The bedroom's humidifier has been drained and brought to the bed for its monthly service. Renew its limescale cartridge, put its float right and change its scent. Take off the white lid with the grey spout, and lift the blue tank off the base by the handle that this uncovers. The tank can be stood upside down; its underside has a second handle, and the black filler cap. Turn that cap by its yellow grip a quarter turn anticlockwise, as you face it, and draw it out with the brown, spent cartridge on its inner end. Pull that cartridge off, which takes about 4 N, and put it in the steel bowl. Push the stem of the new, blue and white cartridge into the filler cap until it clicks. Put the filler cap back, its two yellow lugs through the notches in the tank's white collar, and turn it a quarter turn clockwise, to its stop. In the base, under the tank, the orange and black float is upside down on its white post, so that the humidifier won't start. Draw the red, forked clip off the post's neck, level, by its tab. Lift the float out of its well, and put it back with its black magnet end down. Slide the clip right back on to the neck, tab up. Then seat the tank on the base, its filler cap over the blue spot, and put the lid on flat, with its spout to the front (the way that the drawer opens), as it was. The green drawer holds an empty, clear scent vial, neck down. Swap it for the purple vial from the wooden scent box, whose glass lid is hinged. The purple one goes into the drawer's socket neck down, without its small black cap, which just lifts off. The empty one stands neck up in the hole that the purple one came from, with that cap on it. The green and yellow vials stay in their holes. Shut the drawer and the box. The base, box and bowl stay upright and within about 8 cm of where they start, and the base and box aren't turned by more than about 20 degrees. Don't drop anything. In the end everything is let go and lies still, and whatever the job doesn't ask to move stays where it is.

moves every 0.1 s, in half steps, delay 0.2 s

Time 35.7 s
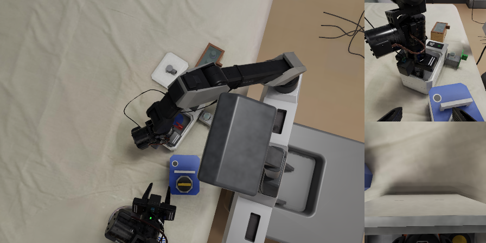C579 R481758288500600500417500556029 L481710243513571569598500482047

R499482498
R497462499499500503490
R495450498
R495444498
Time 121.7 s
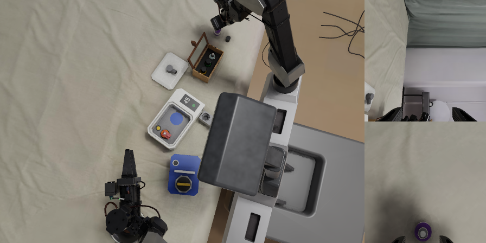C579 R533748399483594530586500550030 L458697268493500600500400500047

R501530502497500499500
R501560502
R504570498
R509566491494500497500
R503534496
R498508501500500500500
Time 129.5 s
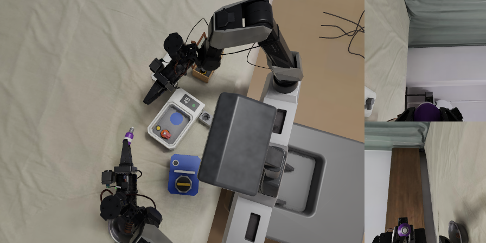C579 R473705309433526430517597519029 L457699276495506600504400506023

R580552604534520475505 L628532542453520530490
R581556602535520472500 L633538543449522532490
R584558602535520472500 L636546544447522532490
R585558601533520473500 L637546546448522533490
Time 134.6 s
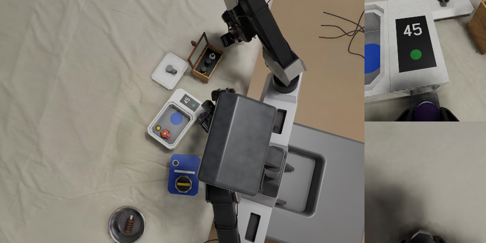C579 R544768393483594530586500550019 L519751307473592528571499571023

L500520496
L500516496
L499518498
L499516498
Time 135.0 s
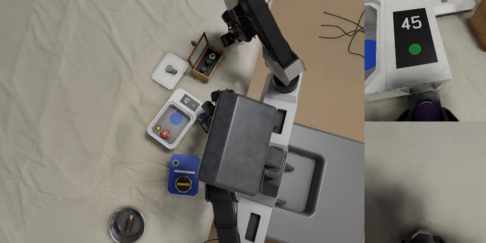C579 R544768393483594530586500550019 L519754306473592528571499571023

L499518498
L501514497
L501510497
L500500500
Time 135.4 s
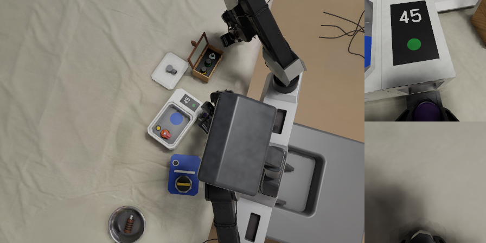C579 R544768393483594530586500550019 L519756307473592528571499571023

hold
hold
hold
hold
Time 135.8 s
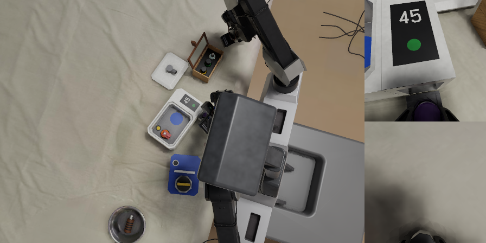C579 R544768393483594530586500550019 L519756307473592528571499571023

R497478504
R497454506503500501490
R482412508508498507490
R474384507509498509490
R459400475506494506490
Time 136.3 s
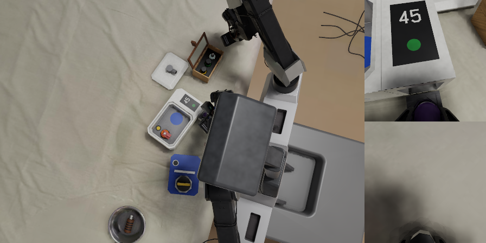C579 R544762392484594529587500550019 L519756307473592528571499571023

R443428449506492506490
R427468405497490504490
R415488383496488502490
R429496404496488500490
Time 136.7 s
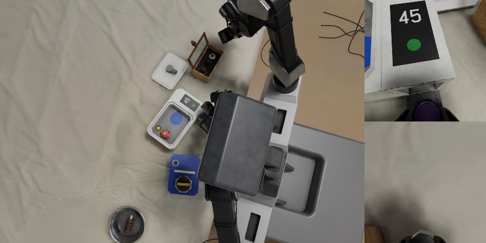C579 R536748383482593531587500550019 L519756307473592528571499571023

R449498437497492499490
R479502475
R492508486500500500490
R501520497
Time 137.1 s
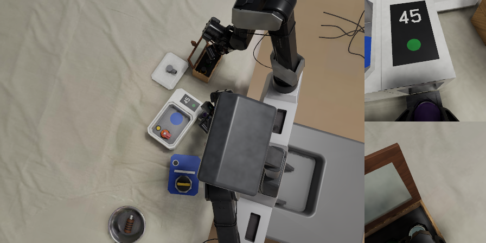C579 R527748370481594529585501553019 L519756307473592528571499571023

R504532498
R505526497
R507514496
R504504498
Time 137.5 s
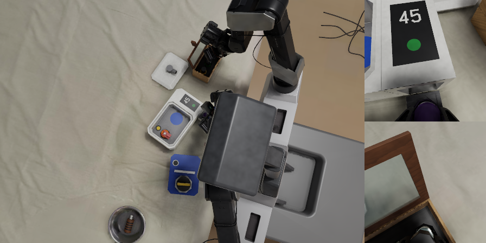C579 R526752370481594529585501552019 L519756307473592528571499571023

hold
hold
R501504497
R501510497
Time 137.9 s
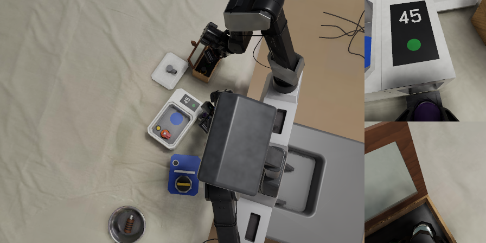C579 R527752370481594529585501552019 L519756307473592528571499571023

R501514497
R503516496
R503518496
R504518498
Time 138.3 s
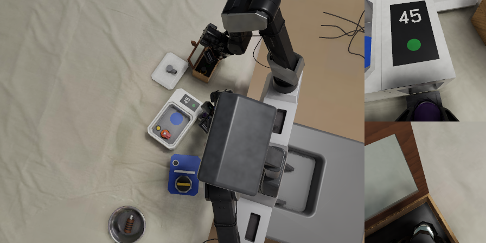C579 R526754370481594529585501552019 L519756307473592528571499571023

R504518498
R504518498
R504518498
R504516498
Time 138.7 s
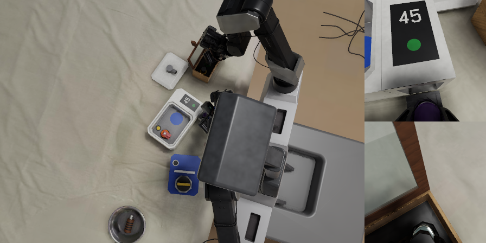C579 R526757370481594530585501552019 L519756307473592528571499571023

R504510498
R504504498
R500500500500500500490
hold
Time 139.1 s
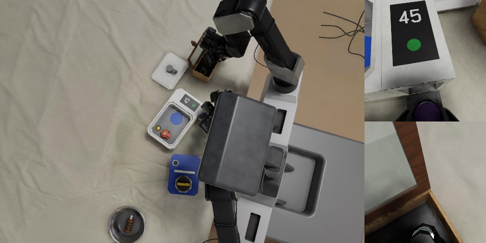C579 R526758370481593530585501552019 L519756307473592528571499571023

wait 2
R500500500500500500514 L500500500503500501514
R500498500500500500508 L500498500503500501514
R500498500500500500505 L499498498500500500510
R502500499 L497490504
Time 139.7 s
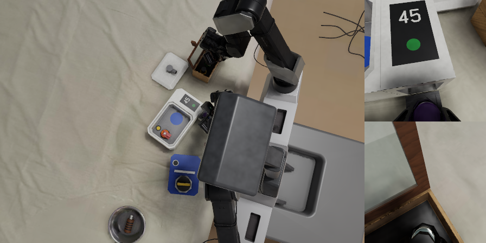C579 R526758370481593530585501552028 L519757306473592528571499570034

R494468501502500504500 L497462506
R489436504503500505500 L498436508504500500500
R470386512501488506500 L498422508507498501500
R460356519497478504500 L500418509507498501500
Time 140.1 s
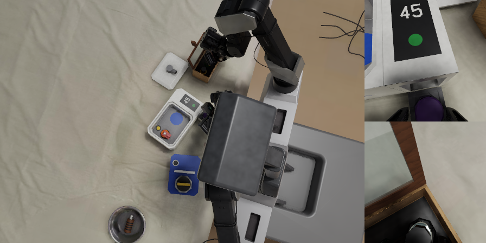C579 R528754369483594529586500552027 L518754305474593526571500570035

R434358525492466498500 L502444495502498499500
R417378523486458487500 L499466482499494498500
R402428517482458480500 L490478448494484494500
R397468511480462477500 L483480423492476489500
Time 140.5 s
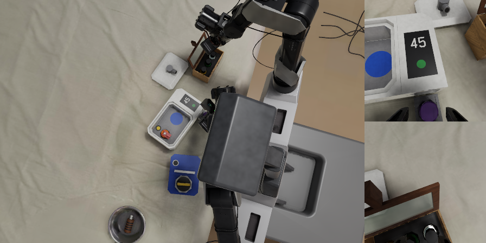C579 R518730371484597517570499571027 L518743305474593527569498573035

R435508502483472477500 L472468390490466482495
R468526495487480480500 L457458373490456478495
R500538491488484482500 L454454366490450478493
R496542493489484488500 L454454370492450477495
